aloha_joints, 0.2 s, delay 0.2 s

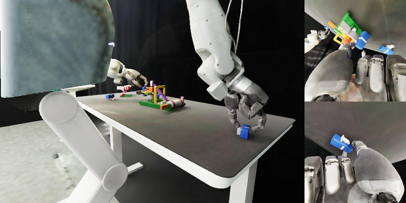R joints 113 -28 -99 85 7 -30 -19, 405 -505 19, 0 1 -100, -27 96 1, 33, tips -38 -75 203, -34 -112 202, -18 -75 101, 2 -78 93, 20 -85 82. L joints 86 -57 -32 97 -68 -28 -7, 471 142 103, 14 -64 -75, 98 20 1, 36, tips -49 78 197, -48 123 198, -21 77 100, 0 79 94, 18 86 83. Camera -139 -683 200, 63 75 -19, 77 -64 0
[1.498, -0.992, -0.555, 1.697, -1.185, -0.487, -0.116, 0.38, -0.049, 0.078, 0.197, -0.048, 0.123, 0.198, -0.021, 0.077, 0.100, 0.000, 0.079, 0.094, 0.018, 0.086, 0.083, 1.973, -0.496, -1.732, 1.485, 0.114, -0.517, -0.337, 0.35, -0.038, -0.075, 0.203, -0.034, -0.112, 0.202, -0.018, -0.075, 0.101, 0.002, -0.078, 0.093, 0.020, -0.085, 0.082]

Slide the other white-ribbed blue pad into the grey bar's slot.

[1.498, -0.992, -0.555, 1.697, -1.185, -0.487, -0.116, 0.41, -0.048, 0.078, 0.197, -0.047, 0.123, 0.198, -0.021, 0.077, 0.100, 0.000, 0.079, 0.094, 0.018, 0.086, 0.083, 1.948, -0.497, -1.722, 1.467, 0.117, -0.522, -0.335, 0.37, -0.038, -0.075, 0.203, -0.033, -0.112, 0.201, -0.018, -0.075, 0.101, 0.002, -0.078, 0.094, 0.020, -0.085, 0.082]
